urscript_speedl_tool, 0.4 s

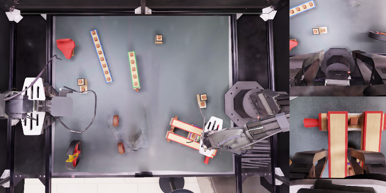R 270 796 -129, 21 97 -9, -34 -2 -94, 31. L -285 579 -4, 3 100 -1, 0 -1 -100, 54. Camera 846, 1 100 4, 100 -1 0

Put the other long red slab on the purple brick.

speedl(in_tool([0.003, -0.008, 0.000, 0.00, 0.00, 0.00]), a=5) # right
rq_move(255) # right
speedl(in_tool([0.001, 0.001, 0.000, -0.02, 0.00, 0.01]), a=5) # left
rq_move(0) # left
